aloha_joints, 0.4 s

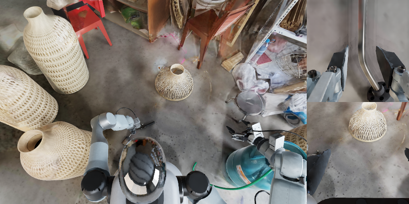R joints -160 51 145 118 80 -36 -51, 295 -462 722, 75 30 -59, 35 -93 -2, 92. L joints 169 81 -57 -55 -96 19 10, 447 144 27, 3 -6 -100, -89 -45 0, 35. Camera 10 -22 1554, 44 -1 -90, 0 -100 1
[2.942, 1.416, -0.991, -0.961, -1.670, 0.325, 0.171, 0.38, -2.800, 0.885, 2.533, 2.055, 1.391, -0.632, -0.898, 1.00]

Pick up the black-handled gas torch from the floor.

[2.972, 1.428, -0.990, -0.915, -1.666, 0.319, 0.186, 0.38, -2.800, 0.885, 2.533, 2.055, 1.391, -0.632, -0.898, 1.00]
